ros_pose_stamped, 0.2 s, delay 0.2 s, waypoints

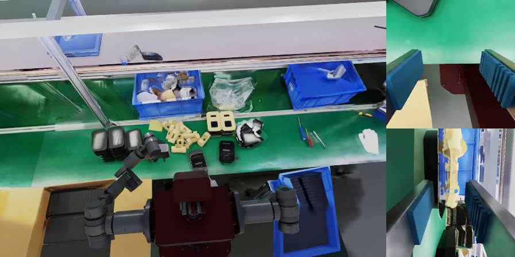R 295 -89 28, 93 37 -6, 5 3 100, 30. L 357 173 152, -1 -1 -100, 0 -100 1, 56. Camera -112 2 1376, 47 -3 -88, -8 -100 -1
right_pose: {position: {x: 0.2946, y: -0.0890, z: 0.0280}, orientation: {x: 0.408, y: 0.604, z: 0.564, w: 0.388}}
right_gripper: {position: 0.0296}
left_pose: {position: {x: 0.3575, y: 0.1733, z: 0.1521}, orientation: {x: 1.000, y: -0.002, z: -0.004, w: 0.006}}
left_gripper: {position: 0.0561}

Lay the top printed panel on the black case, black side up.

right_pose: {position: {x: 0.2717, y: -0.0963, z: 0.0299}, orientation: {x: 0.413, y: 0.602, z: 0.568, w: 0.380}}
right_gripper: {position: 0.0295}
left_pose: {position: {x: 0.3575, y: 0.1733, z: 0.1521}, orientation: {x: 1.000, y: -0.008, z: 0.000, w: 0.005}}
left_gripper: {position: 0.0564}
